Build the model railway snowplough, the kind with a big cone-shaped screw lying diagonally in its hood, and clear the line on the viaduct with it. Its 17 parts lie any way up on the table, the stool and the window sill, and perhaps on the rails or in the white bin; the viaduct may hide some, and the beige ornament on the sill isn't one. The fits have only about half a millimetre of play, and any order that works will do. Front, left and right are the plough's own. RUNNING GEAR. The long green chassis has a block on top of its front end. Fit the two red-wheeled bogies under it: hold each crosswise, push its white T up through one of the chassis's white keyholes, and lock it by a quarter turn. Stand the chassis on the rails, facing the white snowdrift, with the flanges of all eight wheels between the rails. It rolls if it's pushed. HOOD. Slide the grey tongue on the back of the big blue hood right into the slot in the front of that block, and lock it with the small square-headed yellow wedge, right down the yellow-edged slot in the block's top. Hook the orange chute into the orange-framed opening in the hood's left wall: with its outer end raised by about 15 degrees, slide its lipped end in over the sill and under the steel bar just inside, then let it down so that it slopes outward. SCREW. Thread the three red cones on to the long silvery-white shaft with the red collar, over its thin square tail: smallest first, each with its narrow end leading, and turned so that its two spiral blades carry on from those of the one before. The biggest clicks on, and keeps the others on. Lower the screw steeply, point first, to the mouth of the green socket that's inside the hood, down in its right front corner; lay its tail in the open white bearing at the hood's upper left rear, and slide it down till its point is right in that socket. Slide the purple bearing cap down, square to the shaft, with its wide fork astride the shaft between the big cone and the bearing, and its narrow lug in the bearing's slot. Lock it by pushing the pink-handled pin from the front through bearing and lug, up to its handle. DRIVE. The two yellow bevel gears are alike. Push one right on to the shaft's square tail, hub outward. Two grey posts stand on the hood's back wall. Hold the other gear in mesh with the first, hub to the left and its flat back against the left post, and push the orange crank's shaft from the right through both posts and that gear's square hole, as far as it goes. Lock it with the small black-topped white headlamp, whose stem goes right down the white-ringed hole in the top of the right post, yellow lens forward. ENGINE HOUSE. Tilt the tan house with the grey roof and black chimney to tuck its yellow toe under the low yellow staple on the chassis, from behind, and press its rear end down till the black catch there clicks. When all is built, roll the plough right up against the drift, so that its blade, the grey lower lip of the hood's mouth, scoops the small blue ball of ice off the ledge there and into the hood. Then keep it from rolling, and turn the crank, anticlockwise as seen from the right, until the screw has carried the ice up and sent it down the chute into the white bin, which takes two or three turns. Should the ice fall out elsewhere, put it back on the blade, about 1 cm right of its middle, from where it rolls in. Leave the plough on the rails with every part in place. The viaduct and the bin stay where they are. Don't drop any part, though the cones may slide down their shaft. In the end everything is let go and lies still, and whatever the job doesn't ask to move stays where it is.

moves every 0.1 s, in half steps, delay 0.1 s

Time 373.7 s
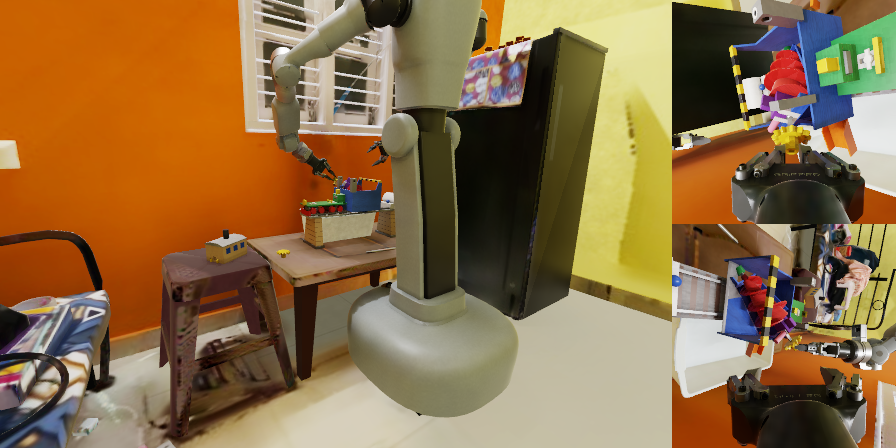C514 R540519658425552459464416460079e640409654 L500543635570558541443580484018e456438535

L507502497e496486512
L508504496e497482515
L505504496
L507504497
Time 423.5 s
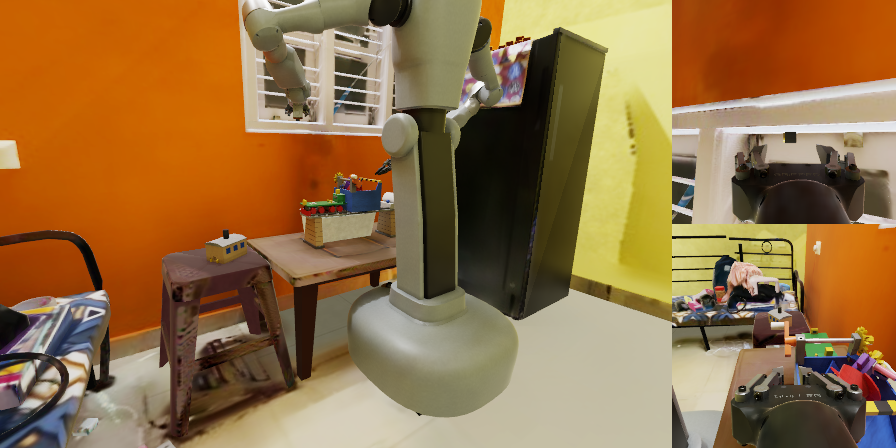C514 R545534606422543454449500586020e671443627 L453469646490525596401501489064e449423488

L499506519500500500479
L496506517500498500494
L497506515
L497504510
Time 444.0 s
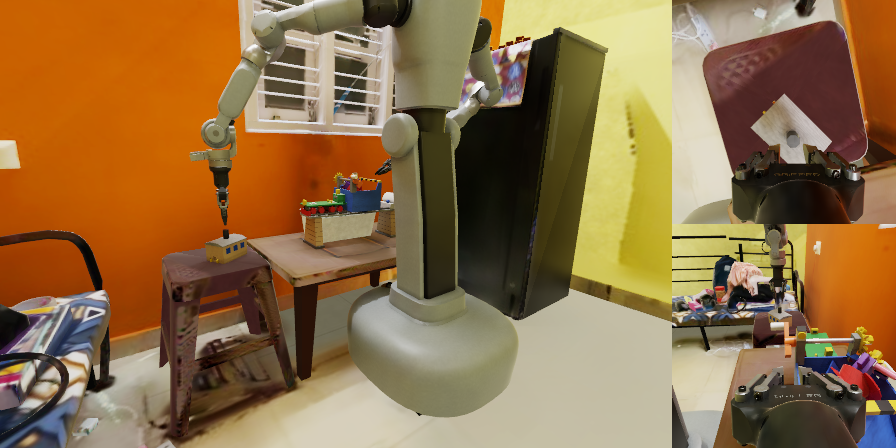C514 R545534606422543454449500586020e671443627 L404569513502600499465501594032e446415527

L498500503
L498500503
L498500503
L498500503
L498500503
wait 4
L502508501500500500506
L500516503499500502506
L500520503499500502505
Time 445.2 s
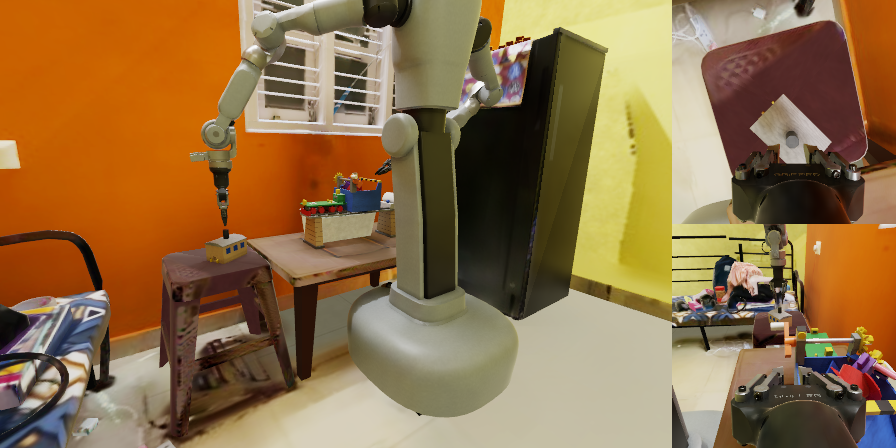C514 R545534606422543454449500586020e671443627 L404570514501600499465501594034e446416526

L497518500e496510465
L498514496e494506457
L494508501
L499510502
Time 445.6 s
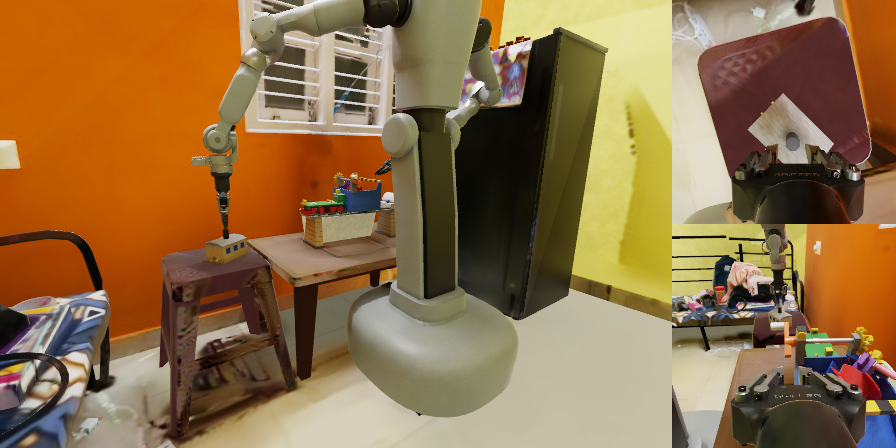C514 R545534606422543454449500586020e671443627 L404574514501600499465501594037e446418522

L497510498
L498510499e500510486
L498510499e500510483
L497508498
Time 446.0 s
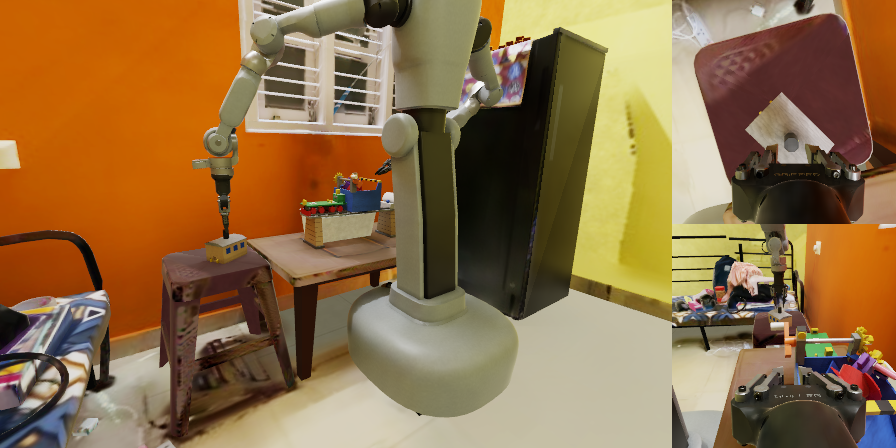C514 R545534606422543454449500586020e671443627 L404576515501600499465501594037e446420521

L496508495
L498508496
L500510500
L500508500
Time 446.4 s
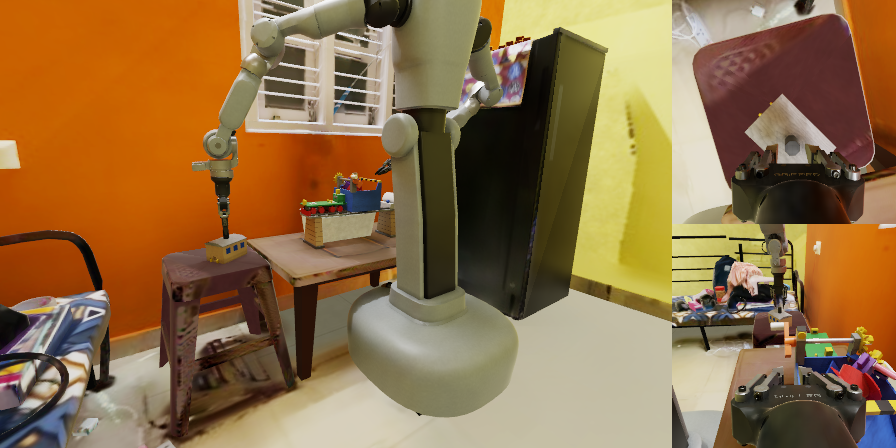C514 R545534606422543454449500586020e671443627 L404578514501600499465501594037e446422520

L500506500
L500508497
L501510498
L500508500
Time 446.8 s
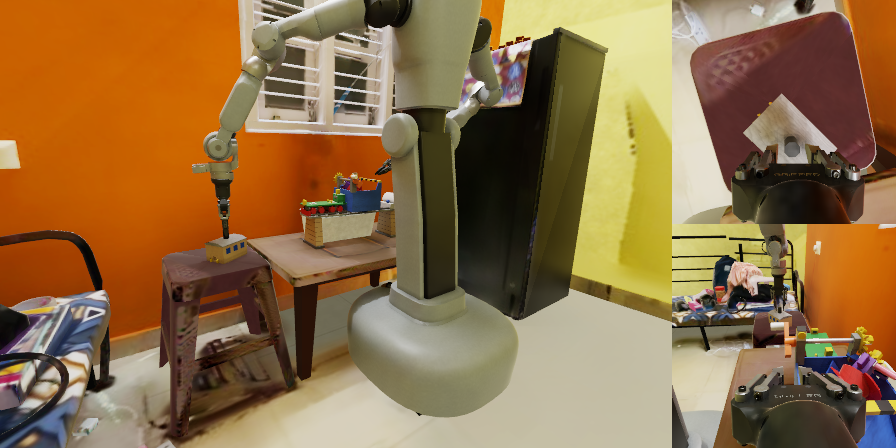C514 R545534606422543454449500586020e671443627 L404579514501600499465501594037e447424520

L500504500
hold
hold
hold
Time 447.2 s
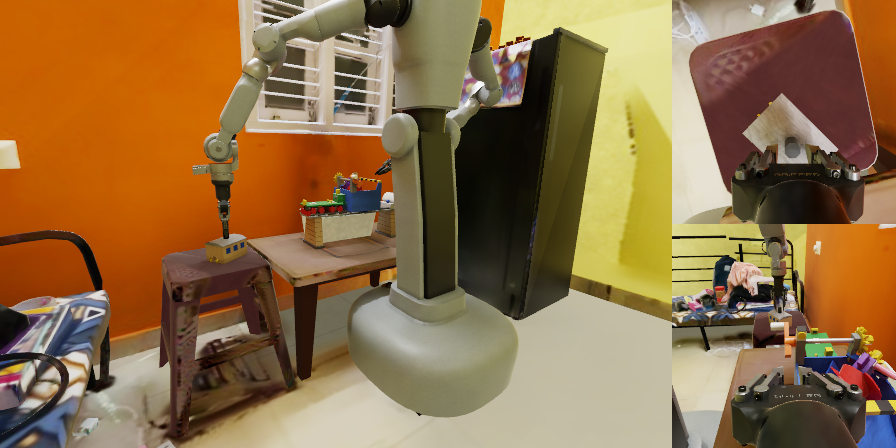C514 R545534606422543454449500586020e671443627 L404580514501600499465501594037e447425520

hold
L498500499498498499463
L498500499498498499463
L499500502500500500475
L500500500500500500481
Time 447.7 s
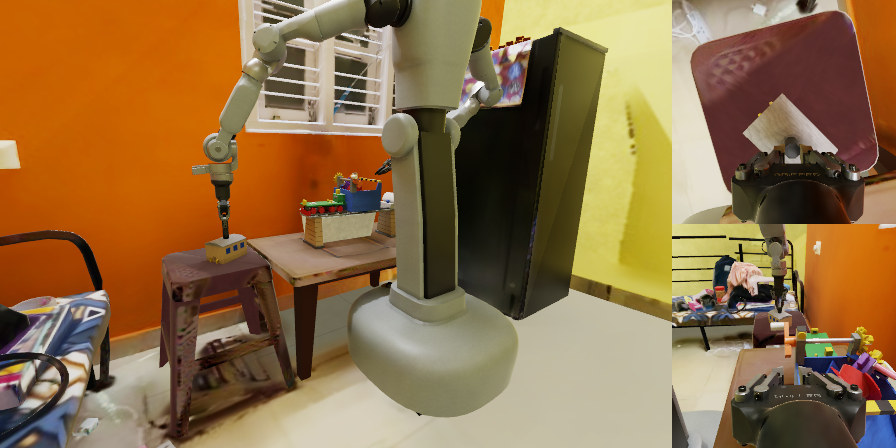C514 R545534606422543454449500586020e671443627 L403580514501600498464502593020e447425520

L500500500500500500481
L500500500500500500481
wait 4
L500488500
L500476500
L498470499
L501474498
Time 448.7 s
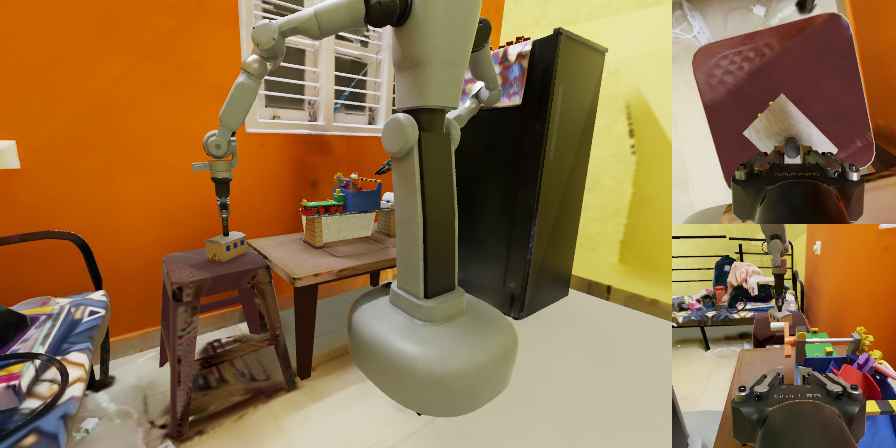C514 R545534606422543454449500586020e671443627 L403577514501600498465502593020e446422520

L501474498
L501470498
L501470496
L502474497
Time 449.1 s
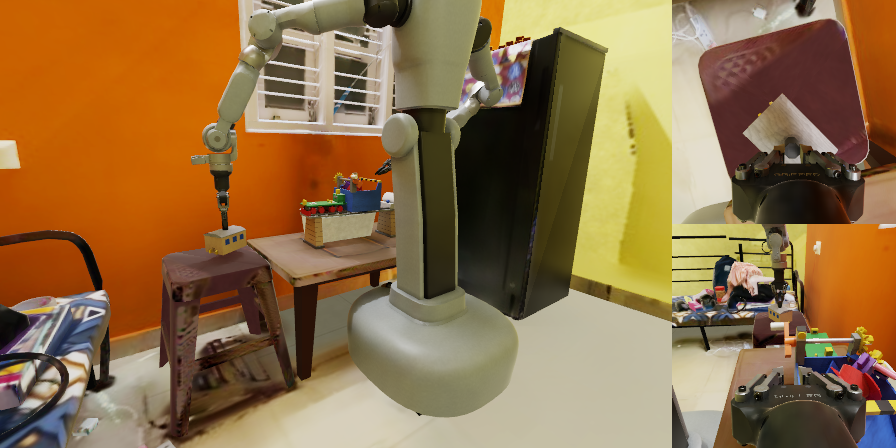C514 R545534606422543454449500586020e671443627 L403571515501600498465502593020e445416519

L502486497
L502496497
L501498496
L498498496
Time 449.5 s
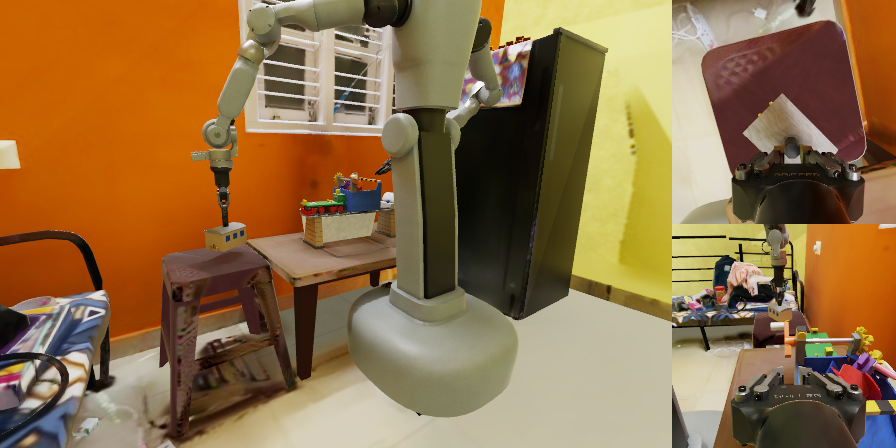C514 R545534606422543454449500586020e671443627 L404569515501600499464502593020e444412519

L497498498
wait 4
L507498515500502500490e501494506
L530494561502506497490e500482524
L568486622503512492490e503464551
L598468673503518490490e506444571
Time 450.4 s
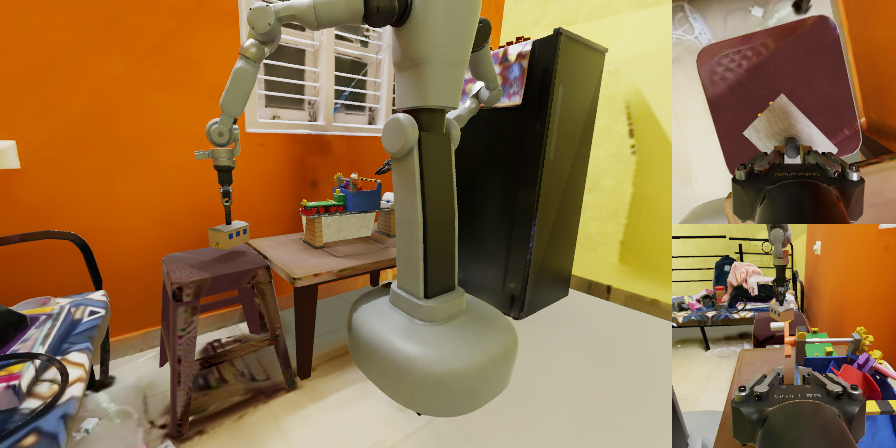C514 R545534606422543454449500586020e671443627 L407568522502600498467502594020e444409522

L619444691501522491490e513424578
L633418686500528493490e521406581
L639398663498532496490e531394576
L629388626494532501490e540388565
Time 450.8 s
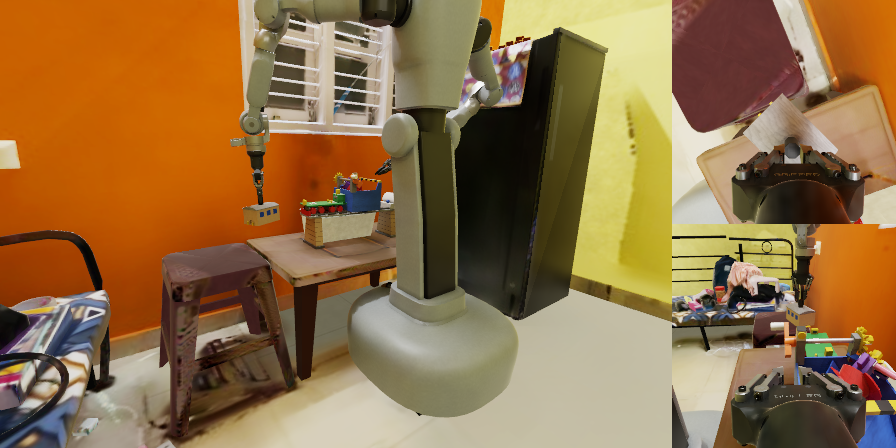C514 R545534606422543454449500586020e671443627 L429554559505600497484503599020e448393538

L615388587492530504490e543392550
L593398552491526506490e543404536
L569420524491520506490e537424524
L541452507494512505490e525454513
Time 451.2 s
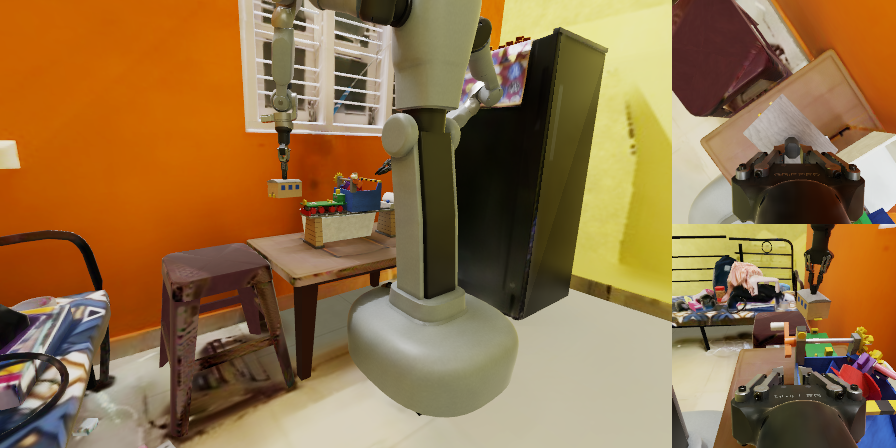C514 R545534606422543454449500586020e671443627 L448532576500600491503509600020e456373548

L519482501e509482504
L507498497
hold
hold
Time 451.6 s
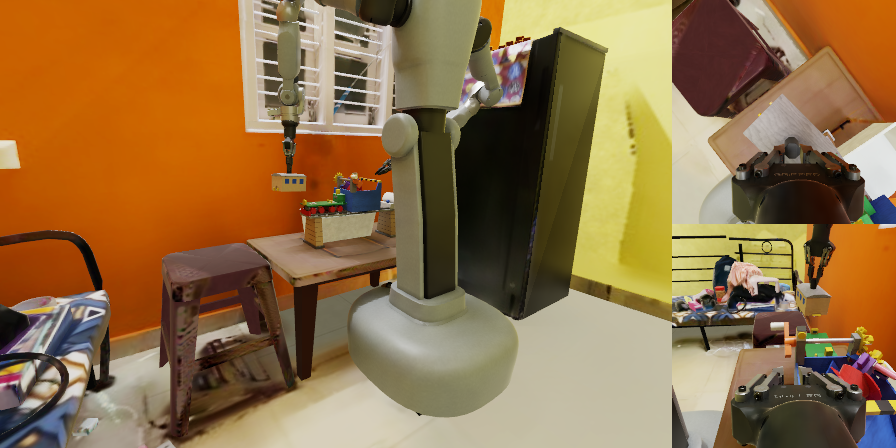C514 R545534606422543454449500586020e671443627 L451528577498599489506511599020e459369550

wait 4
L513506512499502502490e507504515
L543520543497510508490e525518555
L589536575496518512490e550534595
L628548586497522510490e569548610
L639550567497520508490e568552598
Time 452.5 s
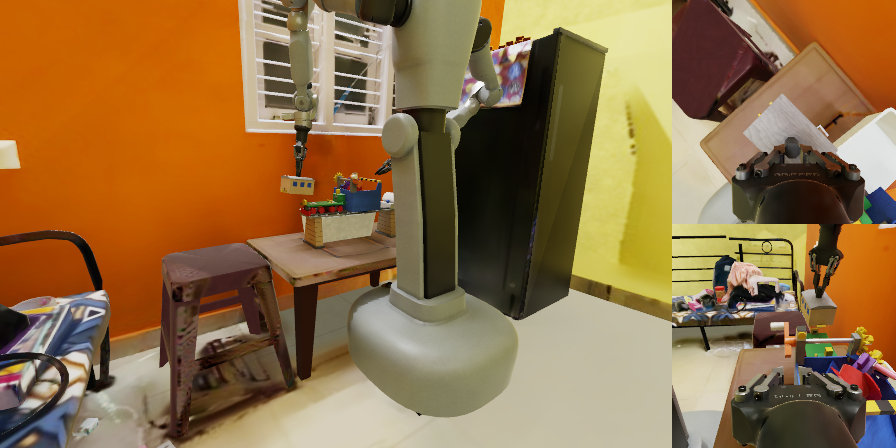C514 R545534606422543454449500586020e671443627 L464534587490599488514513598020e465373561

L602536536498514503490e549538562
L545516513e521516525
L503502502
L496500502
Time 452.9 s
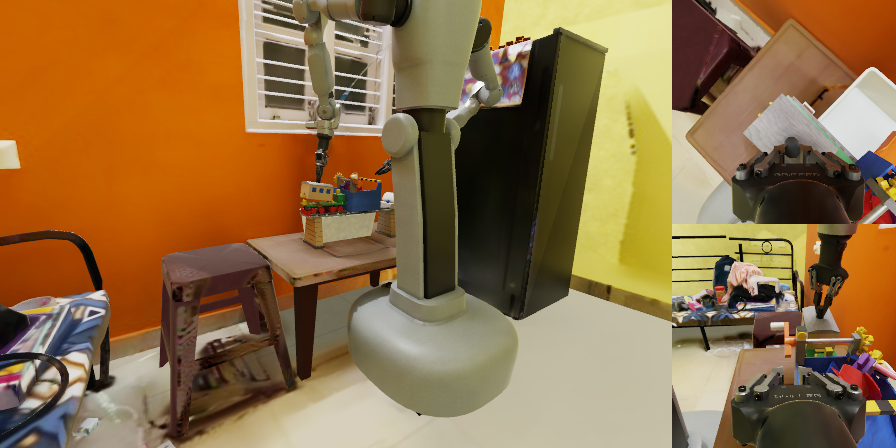C514 R545534606422543454449500586020e671443627 L481539594487598488522515596020e473379573

L496500502
L496500502
L496500502
L496500502
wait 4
L502502501
L502506501499500502490
L503510502
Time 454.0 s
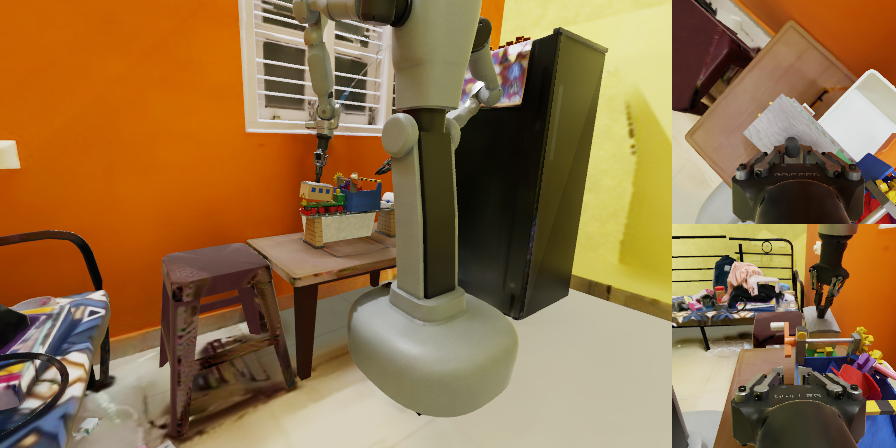C514 R545534606422543454449500586020e671443627 L480540594486598488521515597020e473380573

L503510502498502503490e486522492
L502508501e481520489
L504504501
hold
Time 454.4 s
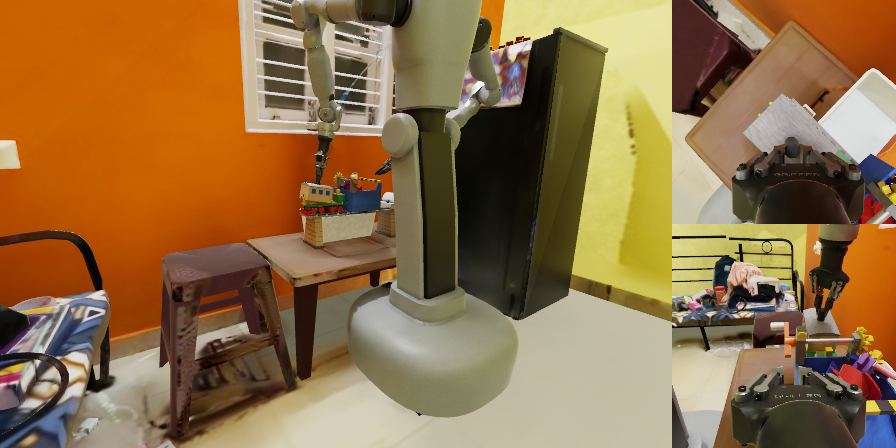C514 R545534606422543454449500586020e671443627 L480541595485598487522516596020e472383573

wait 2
L500502503
L502504504
L505504503
L508504503
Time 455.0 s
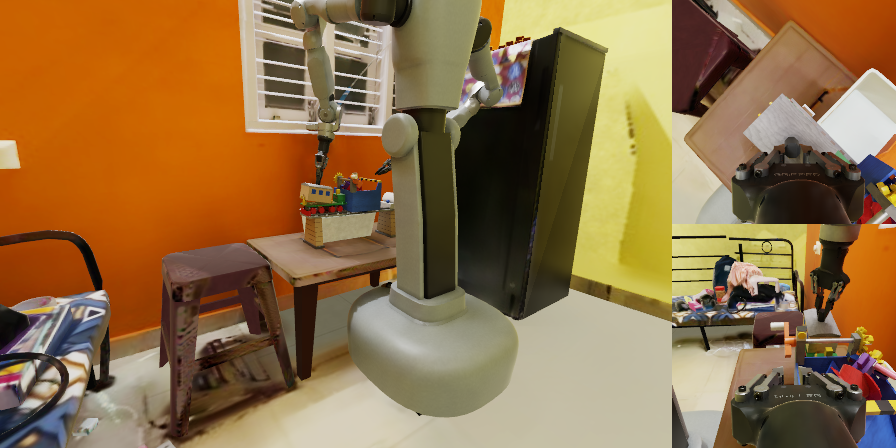C514 R545534606422543454449500586020e671443627 L480542595485598487521516596020e472384573

L509502504
L509502504e493510495
L509502504e492510494
L509502504
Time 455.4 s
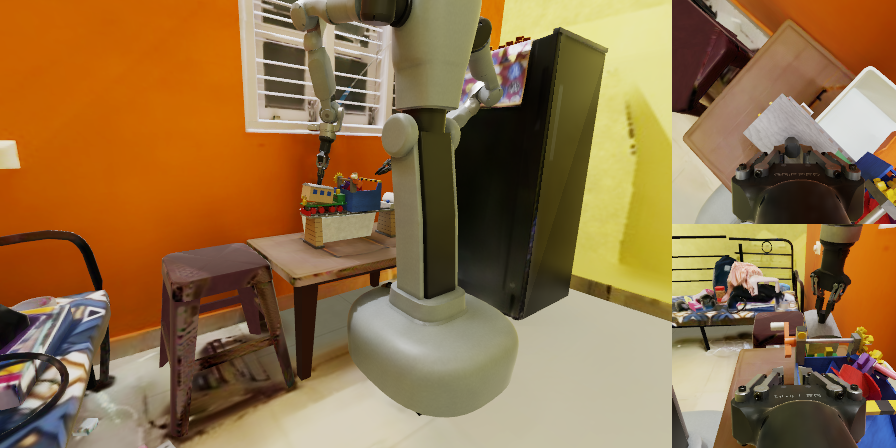C514 R545534606422543454449500586020e671443627 L482542596485598487522516596020e471385573

L507502505
L505502503502500497490
L506502502
L504502501
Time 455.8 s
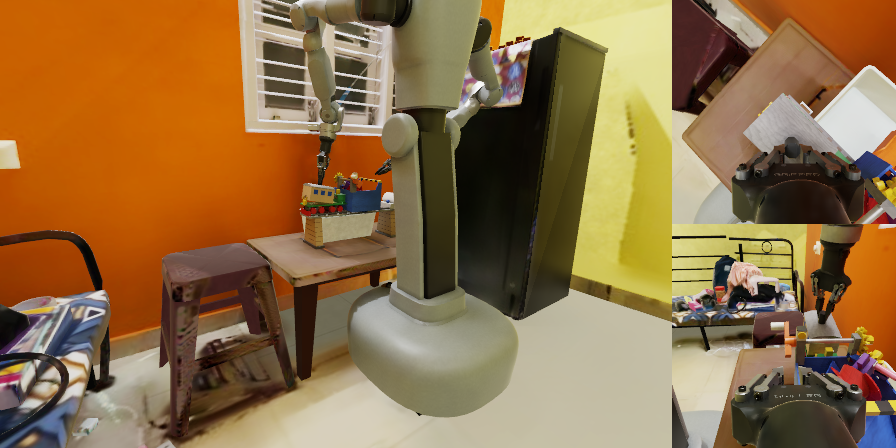C514 R545534606422543454449500586020e671443627 L482542596485598487521516596020e471385572

L503502502
L503500502
L504500501
L504502501
L503502502
L503500502
L503500502
L503500502
L504500501
L504500501
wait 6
L499502502
L499502502502502497490
L497504500
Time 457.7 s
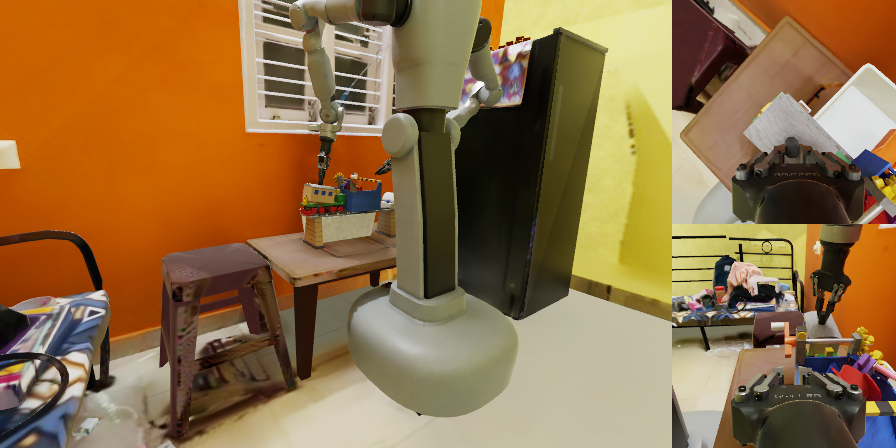C514 R545534606422543454449500586020e671443627 L483542596486598488522515596020e470385572

L496504499503500495490
L496504499503500495490
L495504497503498495490
L495504497503500495490
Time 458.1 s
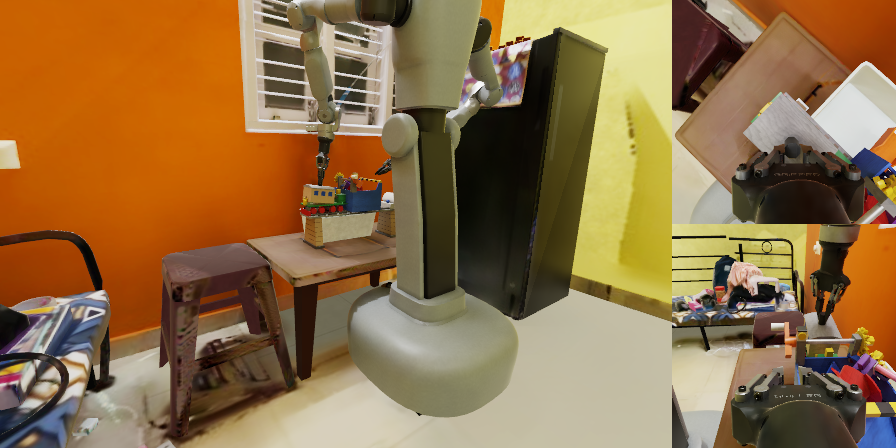C514 R545534606422543454449500586020e671443627 L482543596490599490523512597020e468385570

L492506497505500493490
L492506497503498492490
L493506495503498492490e502494501
L495508497503500495490e507494505
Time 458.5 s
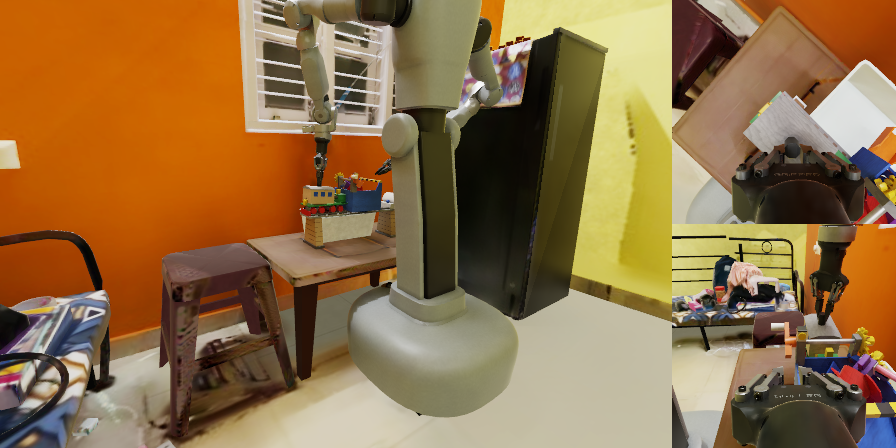C514 R545534606422543454449500586020e671443627 L481544596495600493523508597020e466385567

L493508495503500495490
L493508495505500493490
L493508495505500493490
L495506497e505498506
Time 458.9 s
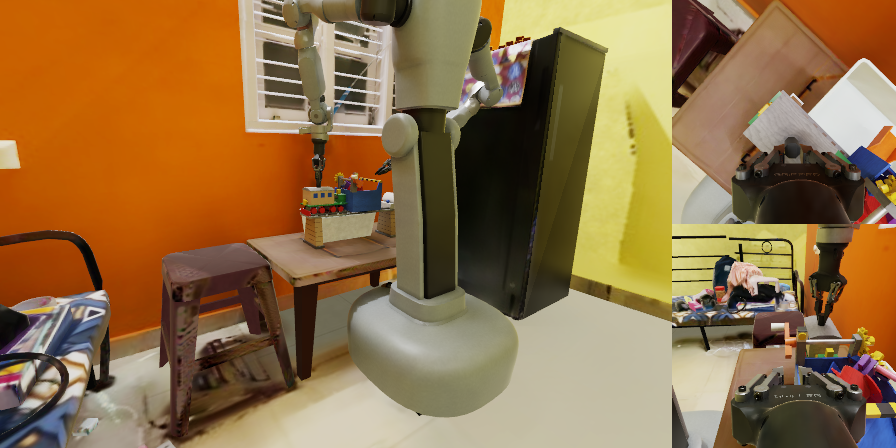C514 R545534606422543454449500586020e671443627 L481545595499600496524504597020e465385566

L495506497e509498511
L494506498
L494504498
L494504498
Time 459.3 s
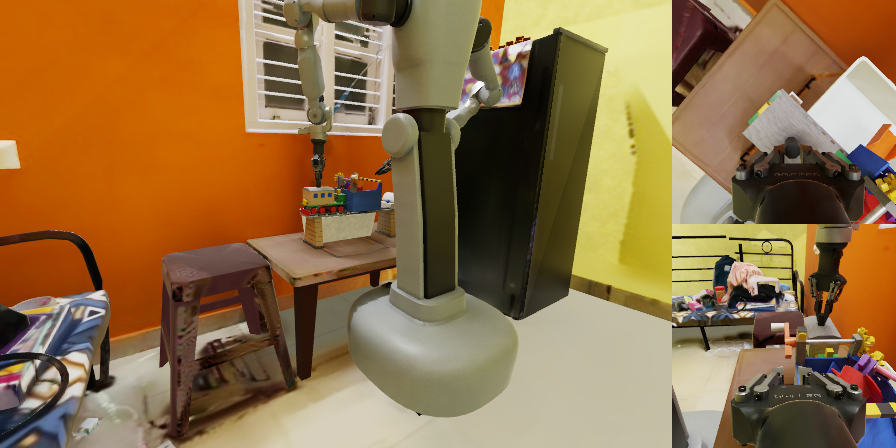C514 R545534606422543454449500586020e671443627 L481545595500600497524503597020e466384567

L494504498
L494504498
L494504498
L494504498
L494504498
L494504498
L494504498
L494504498
L494506498498498499490
L494506498500498497490
L494506498501500496490
L494508498502500494490
L493508500e505502506
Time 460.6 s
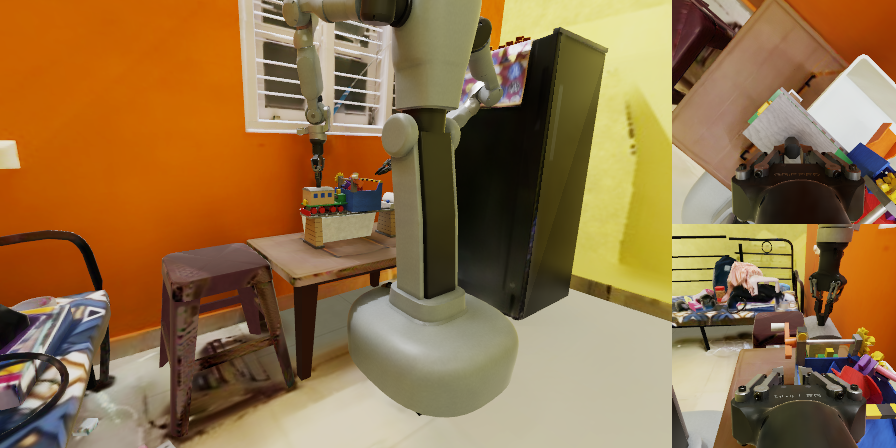C514 R545534606422543454449500586020e671443627 L481545595503600496525503597020e465384566

L493506500e509500509
L491506499
L491506499
L491506499
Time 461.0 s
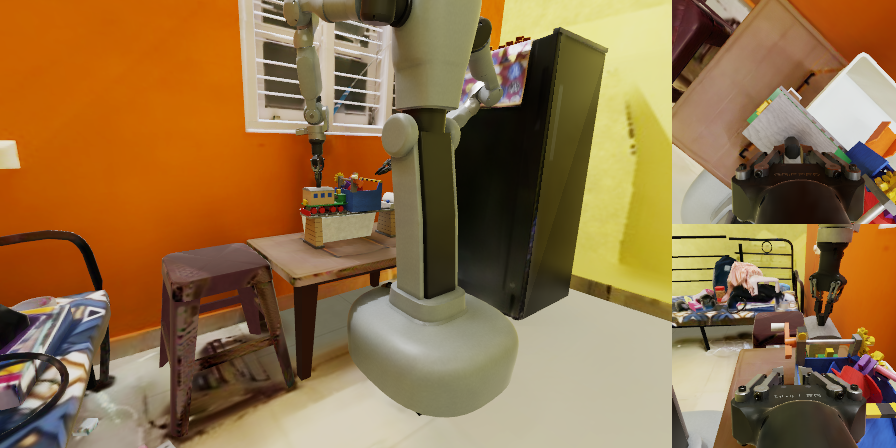C514 R545534606422543454449500586020e671443627 L481545595505600497524502597020e466384567

L491506499
L491506499
L491506499
L491506499
L491506499
L491506499
L491506499
L491506499
L496502499499498504490
L499500502
L500496503498500503490
L502494504498502503490
L501496506
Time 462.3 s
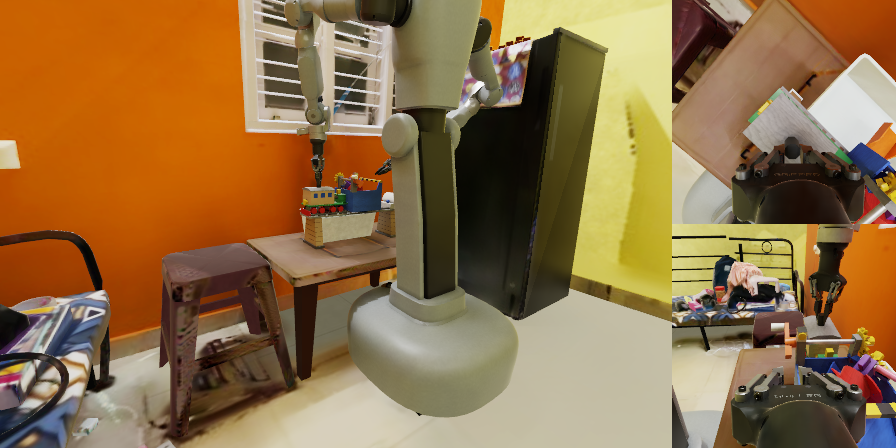C514 R545534606422543454449500586020e671443627 L481545595502600495524504597020e467384568

L502498504
hold
hold
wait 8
R503498500486508495514 L500500500
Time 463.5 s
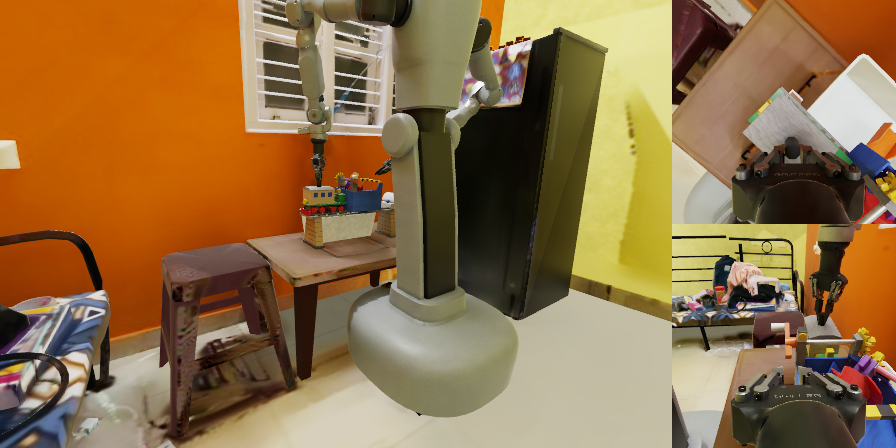C514 R545534606422543454449500586020e671443627 L481544596502600495525504597020e467383569

R507498497473518490514 L498502499
R512502497469520488510 L498504499500498497490
R513502495469518488500 L498506499
R510502497469518488500 L497506498
